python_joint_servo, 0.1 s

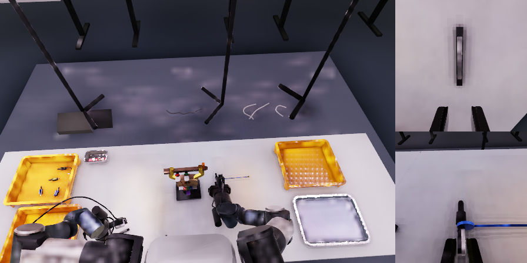R joints -45 -40 74 -84 40 54 26, 422 -156 30, 86 6 -50, 5 -100 -4, 8. L joints -11 99 -46 -116 64 36 115, 169 417 75, 0 -1 -100, -92 -39 0, 21. Camera -98 -22 1317, 57 -2 -82, -5 -100 -1
right.servo_j([-0.791, -0.697, 1.298, -1.461, 0.692, 0.940, 0.450])
right.gripper.move(0.008)
left.servo_j([-0.201, 1.721, -0.797, -2.025, 1.115, 0.630, 2.013])
left.gripper.move(0.021)

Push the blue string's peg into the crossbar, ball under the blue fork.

right.servo_j([-0.743, -0.823, 1.257, -1.673, 0.712, 0.909, 0.567])
right.gripper.move(0.000)
left.gripper.move(0.022)
